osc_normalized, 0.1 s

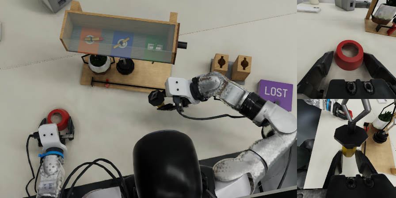R 252 -32 92, 1 81 -59, 100 -3 -2, 26. L 268 271 8, 90 -6 -43, -6 -100 1, 69. Camera -5 42 1085, 27 -4 -96, -16 -99 0

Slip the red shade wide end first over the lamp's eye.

[-0.003, 0.000, -0.004, 0.000, 0.000, 0.000, 1.00, -0.006, -0.003, 0.104, 0.002, 0.002, -0.010, -0.58]
